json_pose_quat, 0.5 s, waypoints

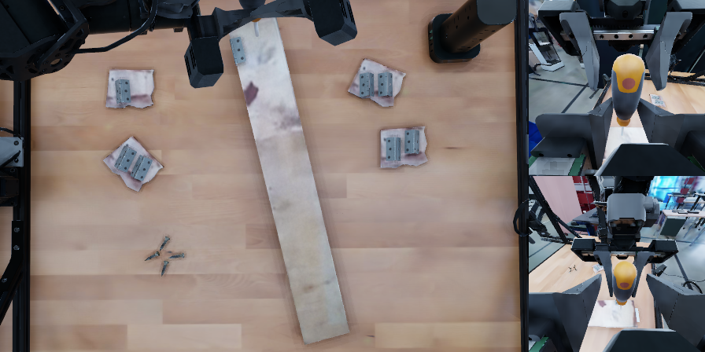R 224 25 283, -21 86 -47, 97 24 1, 63. L 223 31 246, 20 -92 -35, -98 -21 1, 32. Camera 2 14 750, 2 0 -100, -1 -100 0
{"right": {"position": [0.224, 0.025, 0.283], "rotation": [0.404, -0.528, -0.675, -0.320], "gripper": 0.063}, "left": {"position": [0.223, 0.031, 0.246], "rotation": [0.359, 0.641, -0.514, 0.442], "gripper": 0.032}}

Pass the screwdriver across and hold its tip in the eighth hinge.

{"right": {"position": [0.224, 0.029, 0.283], "rotation": [0.403, -0.527, -0.676, -0.321], "gripper": 0.060}, "left": {"gripper": 0.018}}
